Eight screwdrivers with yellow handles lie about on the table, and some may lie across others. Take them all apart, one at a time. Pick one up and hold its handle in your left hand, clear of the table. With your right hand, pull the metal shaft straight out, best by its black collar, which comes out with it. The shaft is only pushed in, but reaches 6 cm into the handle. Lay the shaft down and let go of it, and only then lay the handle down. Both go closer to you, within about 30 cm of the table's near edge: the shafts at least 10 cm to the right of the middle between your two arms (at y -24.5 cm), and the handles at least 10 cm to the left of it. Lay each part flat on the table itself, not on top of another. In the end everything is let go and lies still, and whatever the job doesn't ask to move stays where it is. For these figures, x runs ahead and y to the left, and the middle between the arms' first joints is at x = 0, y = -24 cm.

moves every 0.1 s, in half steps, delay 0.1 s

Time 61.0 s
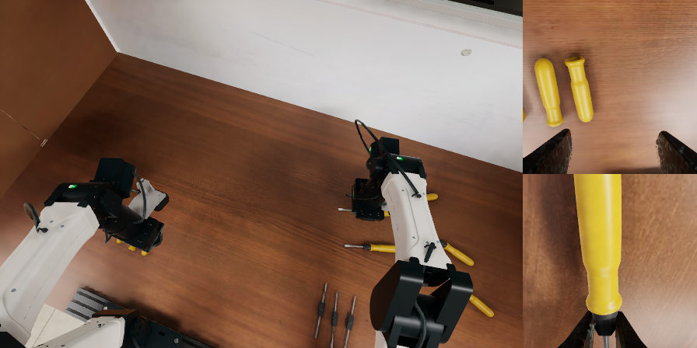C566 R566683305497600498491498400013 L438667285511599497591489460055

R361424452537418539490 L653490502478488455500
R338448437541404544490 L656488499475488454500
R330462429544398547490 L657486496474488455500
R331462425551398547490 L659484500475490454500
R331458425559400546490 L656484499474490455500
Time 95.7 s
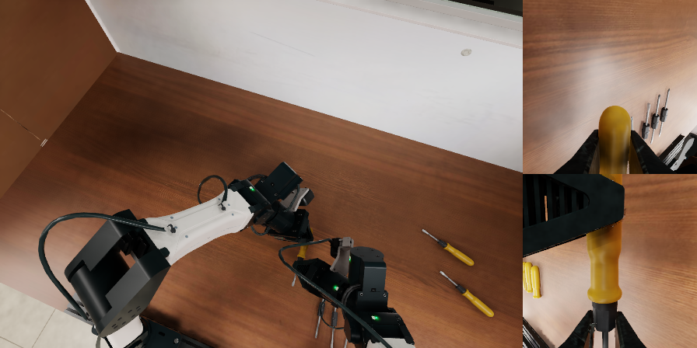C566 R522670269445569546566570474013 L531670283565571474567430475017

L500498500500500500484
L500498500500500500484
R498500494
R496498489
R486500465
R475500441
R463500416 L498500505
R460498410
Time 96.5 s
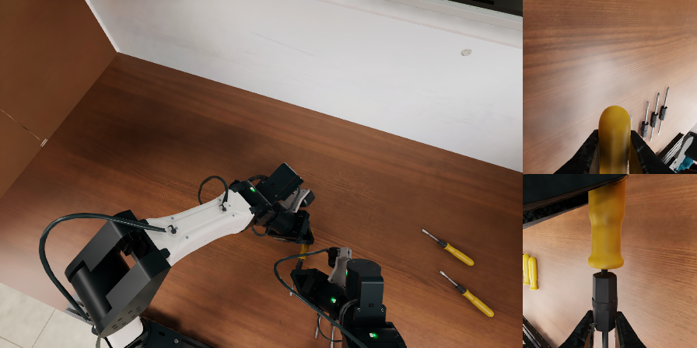C566 R520670263445570547567570475013 L531670282565571474567430475017

R469498426
R481502447494506502490
R505508468492508497490
R522514479488510492490
R568514476487508477490
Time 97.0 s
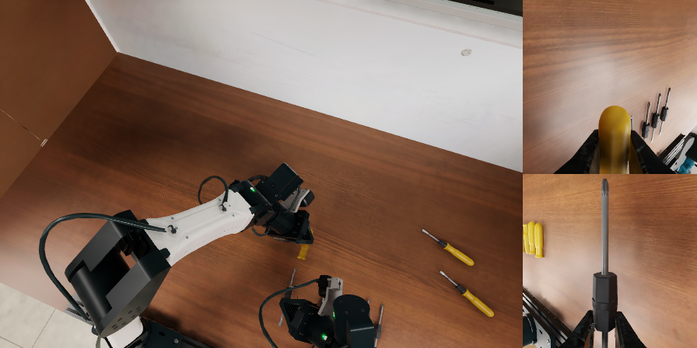C566 R514668249443568546567571477013 L531670283565572474567430475017

R608510468485508463490
R647494470492502447490
R671474480501492437490
R685484474500486429490
R693496465494480425490
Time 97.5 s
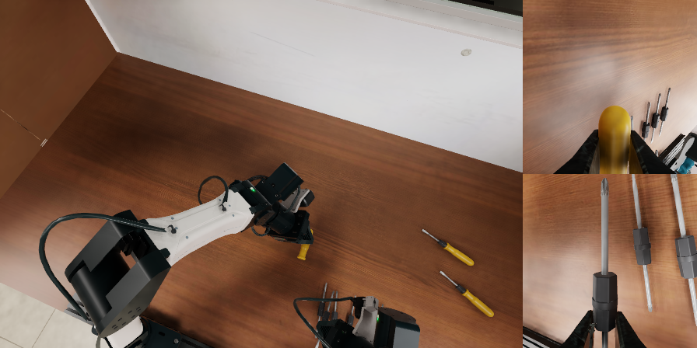C566 R538672237464587535577549458013 L531670283565572474567430475017

R690528453485478424490 L480498499502500506490
R688550448478478427490 L459498499504500511490
R649568452477478440490 L418498498511500522490
R604586446472482457490 L389492501517500528490
R549580451474486478490 L370486504523502532490
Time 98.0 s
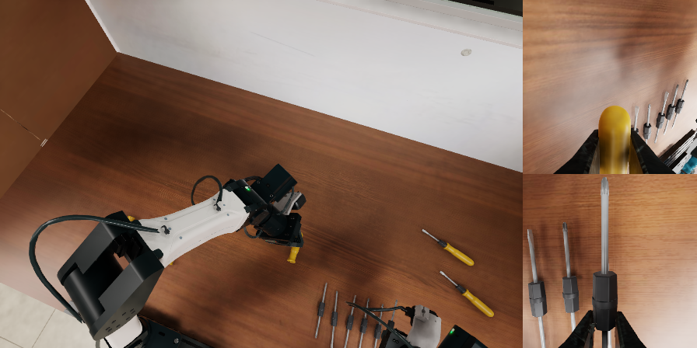C566 R573680232503595531592510461013 L522671281557577473574437476017

R521562462479492491490 L365490506527504535490
R509534475486496497490 L358496504528504538490
R505520481489500500490 L353502504529504540490
R504512483492502501490 L351502505527504541490
R504512483492504501490 L351504505528504543490
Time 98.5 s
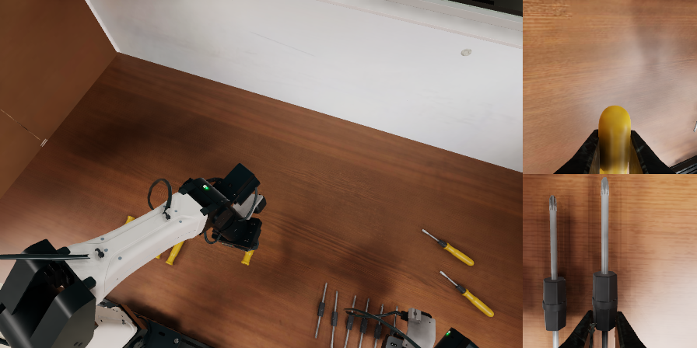C566 R577688228508596525594501467012 L494669280537591482586460470017

R504512483492504501490 L349514503526506544490
R502512484492504501490 L348522502525506546490
R502506488494502500514 L356548501521506543490
R503498492496502500513 L369568500521506541490
R502466495498502501510 L403582499514504531490
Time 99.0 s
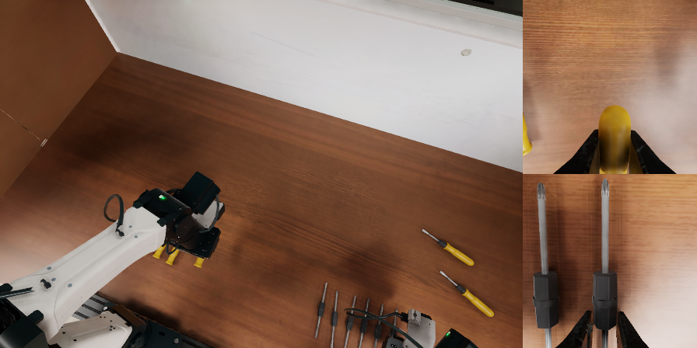C566 R577689227508597523594501466019 L466674279512599494593487466017

R501436497 L434582500509504524490
R530410531503490492500 L461562500504504516490
R556398562507480484500 L474548493499502513490
R580428595500454483500 L483526494499502509490
R594460620490432485500 L485514495500500506490
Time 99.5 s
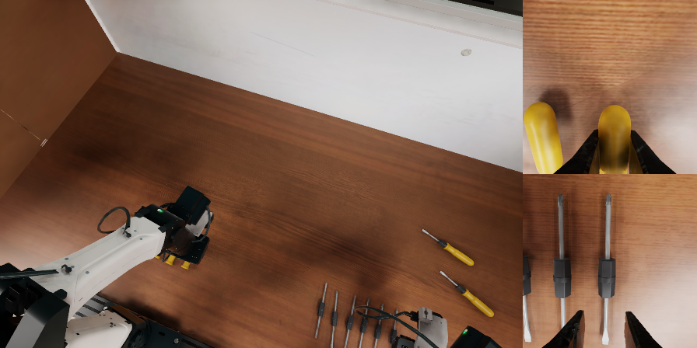C566 R579678229505598519595501470025 L457687280502600500593498464017

R609480640485414484500 L487510494
R617482652485404482500 L488508496
R619480655485396482518 L488508496
R617482656485392484518 L490506495
R614484653487392488508 L490506497
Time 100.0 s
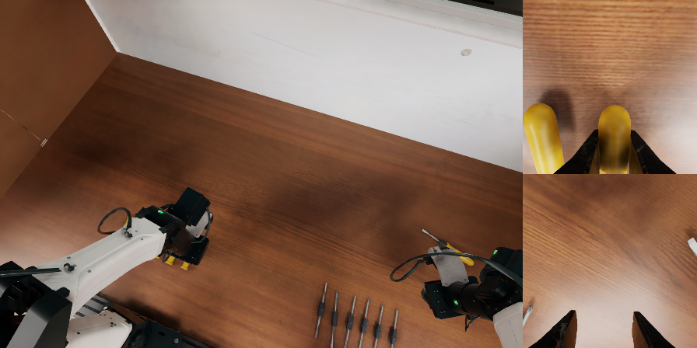C566 R602676256502599510597495523038 L457688279501600500593499463017

R610486650487394490500 L494504500
R589488624493412492500 L496502500
R566492597497428493500
R535492557500452494500
R516492537502470495500
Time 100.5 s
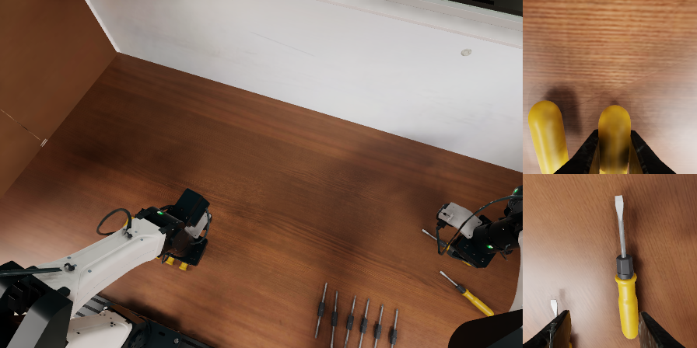C566 R621676280500600502571498571042 L456688279500600500593500464017

R501494519501484497500
R498494516501490497500
R495498515501494497500
R495498515
R496498512
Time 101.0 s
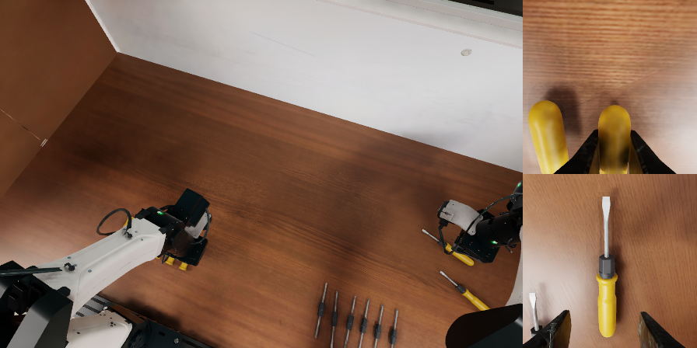C566 R623675282502600503564496577042 L455688279500600500593500464017

R498498507
hold
hold
hold
R496506501499500503500 L502496499500500500514
R494512502497502503500 L502492499500500500513
